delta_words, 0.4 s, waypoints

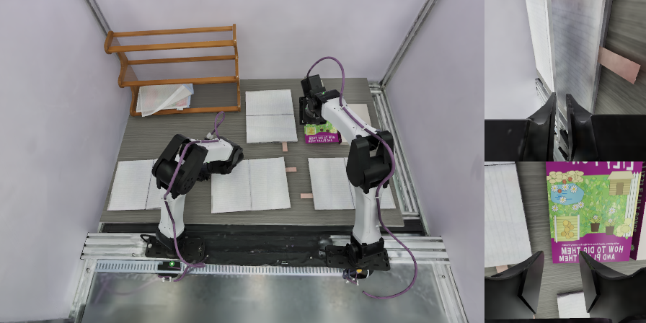R 231 856 630, 11 85 52, 99 -9 -6, 39. L -256 893 431, -85 46 26, 48 88 0, 9. Camera 949, -4 88 47, 100 5 0

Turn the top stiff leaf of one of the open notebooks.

R right 0 tipaway 0 close 1 L left 40 up 22 away 10 tipnear 2 cw 4 tipleft 1 open 10
